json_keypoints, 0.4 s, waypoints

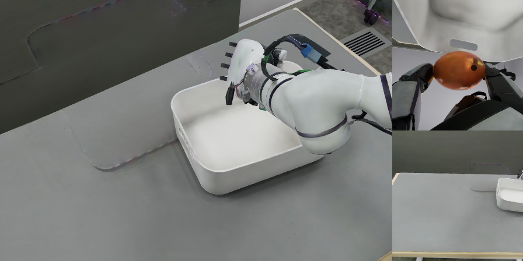R 488 83 139, 37 -73 -58, 84 52 -13, 66, tips 36 26 153, 39 118 159, 11 69 89, -8 71 85, -27 74 81. Camera -98 271 764, 63 -3 -77, -5 -100 0
{"arm": {"points": [444.3, 171.0, 208.6, 452.2, 61.1, 144.7, 524.2, 105.8, 133.8], "thumb": [35.9, 25.9, 152.5], "index": [38.6, 117.5, 159.0], "middle": [10.6, 68.8, 89.1], "ring": [-8.4, 70.9, 84.7], "little": [-27.3, 74.1, 81.2]}}

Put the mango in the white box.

{"arm": {"points": [488.2, 208.8, 187.5, 489.3, 106.2, 121.7, 530.0, 118.7, 116.9], "thumb": [36.0, 25.3, 152.5], "index": [38.6, 117.6, 159.0]}}
